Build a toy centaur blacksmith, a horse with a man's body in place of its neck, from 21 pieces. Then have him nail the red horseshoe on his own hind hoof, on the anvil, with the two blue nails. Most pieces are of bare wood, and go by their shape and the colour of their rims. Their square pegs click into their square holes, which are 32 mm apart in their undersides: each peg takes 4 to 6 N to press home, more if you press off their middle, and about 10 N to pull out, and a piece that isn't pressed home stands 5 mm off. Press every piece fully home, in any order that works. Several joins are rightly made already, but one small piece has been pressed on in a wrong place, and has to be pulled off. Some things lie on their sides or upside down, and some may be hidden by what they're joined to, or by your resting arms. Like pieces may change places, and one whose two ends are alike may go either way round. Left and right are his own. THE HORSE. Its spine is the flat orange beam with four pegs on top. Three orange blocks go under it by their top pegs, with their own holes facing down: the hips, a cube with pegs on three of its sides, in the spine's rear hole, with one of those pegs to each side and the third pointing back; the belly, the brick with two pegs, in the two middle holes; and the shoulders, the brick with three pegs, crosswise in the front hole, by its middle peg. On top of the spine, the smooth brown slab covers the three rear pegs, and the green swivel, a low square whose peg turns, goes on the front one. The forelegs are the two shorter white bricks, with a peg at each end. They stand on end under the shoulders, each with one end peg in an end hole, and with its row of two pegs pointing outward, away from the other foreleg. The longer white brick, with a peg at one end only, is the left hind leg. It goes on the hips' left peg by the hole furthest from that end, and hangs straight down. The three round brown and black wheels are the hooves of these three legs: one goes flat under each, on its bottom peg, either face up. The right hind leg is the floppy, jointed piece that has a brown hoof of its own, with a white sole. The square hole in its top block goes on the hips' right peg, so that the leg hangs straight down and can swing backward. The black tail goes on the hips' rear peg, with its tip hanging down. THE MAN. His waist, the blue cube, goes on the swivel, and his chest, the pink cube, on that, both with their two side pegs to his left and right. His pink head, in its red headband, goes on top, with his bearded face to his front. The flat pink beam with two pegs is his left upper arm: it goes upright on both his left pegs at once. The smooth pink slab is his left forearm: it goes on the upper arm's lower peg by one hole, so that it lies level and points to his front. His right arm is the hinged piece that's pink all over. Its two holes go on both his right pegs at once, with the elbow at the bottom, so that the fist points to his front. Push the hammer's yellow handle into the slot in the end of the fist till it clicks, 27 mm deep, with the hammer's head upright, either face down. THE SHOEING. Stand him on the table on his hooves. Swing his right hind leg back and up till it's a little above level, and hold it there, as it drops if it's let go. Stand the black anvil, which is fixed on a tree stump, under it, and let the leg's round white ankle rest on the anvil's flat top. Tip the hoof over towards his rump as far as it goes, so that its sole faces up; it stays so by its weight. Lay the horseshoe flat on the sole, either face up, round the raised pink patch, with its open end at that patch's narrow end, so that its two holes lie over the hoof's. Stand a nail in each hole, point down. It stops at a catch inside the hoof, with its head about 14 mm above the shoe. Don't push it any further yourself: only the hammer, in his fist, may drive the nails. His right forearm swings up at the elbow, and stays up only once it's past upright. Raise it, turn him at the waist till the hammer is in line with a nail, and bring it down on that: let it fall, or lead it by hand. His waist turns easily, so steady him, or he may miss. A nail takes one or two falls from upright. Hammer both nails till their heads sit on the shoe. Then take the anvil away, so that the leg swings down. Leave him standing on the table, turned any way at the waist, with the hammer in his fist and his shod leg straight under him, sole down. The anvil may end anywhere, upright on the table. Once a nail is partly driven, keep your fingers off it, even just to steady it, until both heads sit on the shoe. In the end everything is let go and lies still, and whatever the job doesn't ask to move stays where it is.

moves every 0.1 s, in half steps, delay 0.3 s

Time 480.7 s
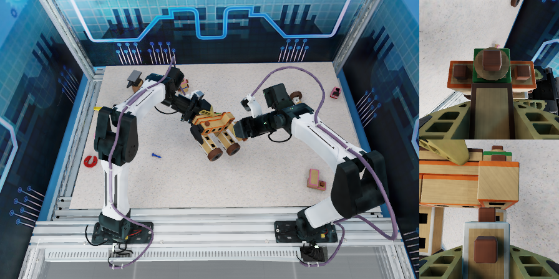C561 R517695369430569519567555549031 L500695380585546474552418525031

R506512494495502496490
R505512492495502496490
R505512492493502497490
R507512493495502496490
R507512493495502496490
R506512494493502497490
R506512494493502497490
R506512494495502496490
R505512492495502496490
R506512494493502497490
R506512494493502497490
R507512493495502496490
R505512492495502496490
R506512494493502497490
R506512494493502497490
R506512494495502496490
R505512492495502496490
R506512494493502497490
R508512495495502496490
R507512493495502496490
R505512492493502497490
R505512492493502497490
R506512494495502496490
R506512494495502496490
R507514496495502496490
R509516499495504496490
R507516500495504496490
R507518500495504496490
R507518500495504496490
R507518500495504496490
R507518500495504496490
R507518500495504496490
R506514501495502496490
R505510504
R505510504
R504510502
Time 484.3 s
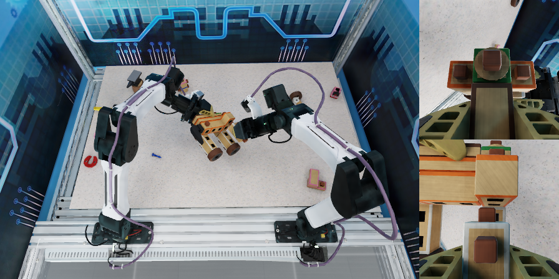C561 R518696369430569518567556549031 L500695380585546474552418525031

R504510502
R504510502
R504510502
R504510502
R504510502
R504508502
R503508501
R501504502
R500500500
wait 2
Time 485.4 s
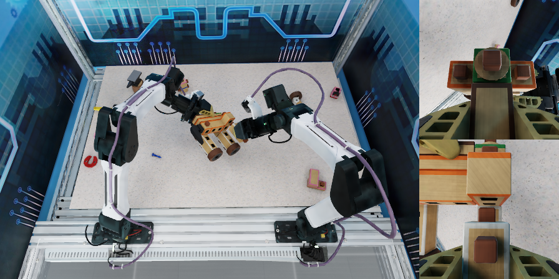C561 R518697369431570518568555548031 L500695380585546474552418525031

hold
R498500504
R495498510
R491496515
R489492519
R487484520
R485484521
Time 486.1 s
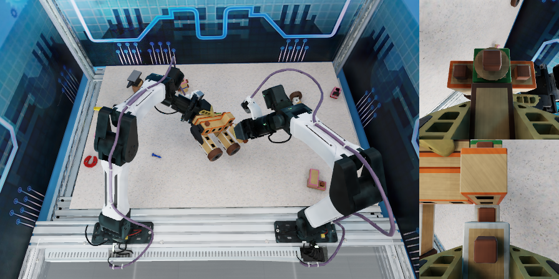C561 R518699369431571517569556547031 L500695380585546474552418525031

R487484518
R490486514
R491484513507502503490
R491484513507502503490
